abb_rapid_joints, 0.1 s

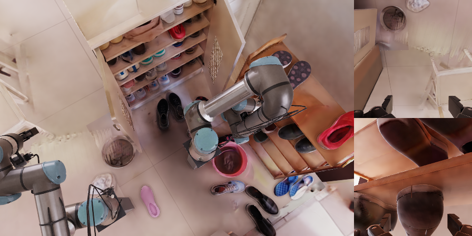R joints -15 -48 150 -255 -101 6, -50 -789 634, -42 -79 -46, 88 -47 0, 87. L joints 71 -125 111 -103 -82 -15, 379 356 986, 47 -1 -88, 2 100 0, 87. Camera -148 -45 1979, 25 -16 -95, -53 -85 0
T_ROB_R: MoveAbsJ [-15.5,-48.1,150.2,-254.5,-101.2,5.8], vmax, fine, tool0;
T_ROB_R: g_MoveTo 87.5;
T_ROB_L: MoveAbsJ [71.2,-125.3,111.4,-102.8,-81.9,-15.3], vmax, fine, tool0;
T_ROB_L: g_MoveTo 86.9;

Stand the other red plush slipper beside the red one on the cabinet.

T_ROB_R: MoveAbsJ [-14.6,-52.0,152.7,-252.0,-101.9,6.4], vmax, fine, tool0;
T_ROB_R: g_MoveTo 87.6;
T_ROB_L: g_MoveTo 87.0;
